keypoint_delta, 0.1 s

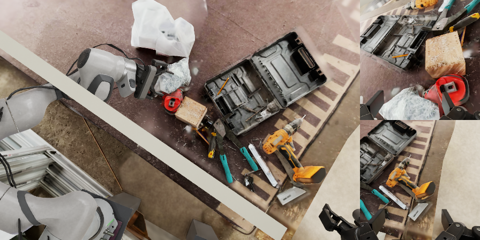R 453 869 -116, 17 88 45, 93 1 -37, 88. L -47 1122 333, 73 68 -4, -42 40 -81, 88. Camera 1257, 0 99 17, 100 0 0

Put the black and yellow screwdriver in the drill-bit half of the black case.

R500500500496500502504500498 L479516469510483481479528508
